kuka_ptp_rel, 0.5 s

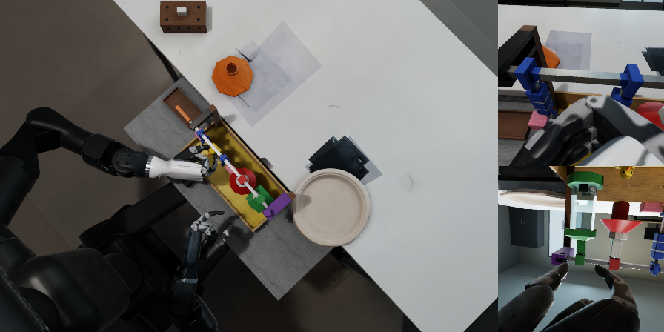R joints -28 -35 70 -36 -145 -4 40, 367 -61 123, 98 -11 -17, 10 99 -7, 32, tips -13 84 178, -16 135 188, -23 87 125, -40 84 125, -57 84 116. L joints -33 39 -55 -20 123 -13 -16, 445 108 88, 86 14 -50, 17 -99 1, 18, tips 21 99 169, 22 144 174, 26 104 118, 46 107 114, 62 108 107. Camera 437 -63 1102, 6 8 -100, 80 -61 0

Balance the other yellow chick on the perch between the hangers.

R: GRIP(35.1)
L: PTP_REL {A1 0.49, A2 -0.05, A3 -0.95, A4 1.67, A5 0.91, A6 1.87, A7 1.09}
L: GRIP(0.0)
